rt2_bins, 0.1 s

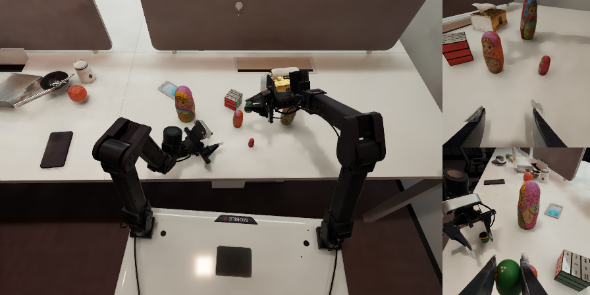R 409 -28 174, 4 96 -29, 100 -4 -1, 23. L 326 93 56, 55 -77 -32, -82 -58 0, 53. Camera -187 45 866, 51 2 -86, 6 -100 1

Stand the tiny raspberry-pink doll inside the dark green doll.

0 128 128 128 128 128 128 225 125 110 129 128 128 131 97
